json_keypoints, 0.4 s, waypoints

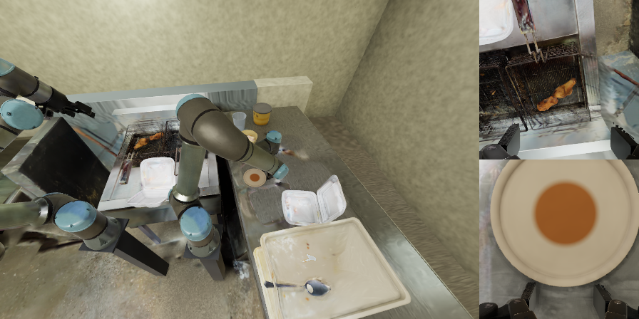R 415 -564 9, 0 0 -100, 95 31 0, 60. L 372 311 434, 50 1 -87, -2 100 0, 87. Camera -270 -431 898, 67 4 -74, 6 -100 0
{"right": {"points": [414.8, -564.2, 129.0, 377.0, -576.6, 8.9, 452.9, -551.7, 9.0]}, "left": {"points": [312.0, 309.8, 538.1, 370.7, 364.8, 434.2, 372.6, 257.7, 433.8]}}

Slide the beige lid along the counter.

{"right": {"points": [407.3, -541.7, 131.5, 369.6, -554.4, 11.4, 445.8, -529.5, 11.6]}}
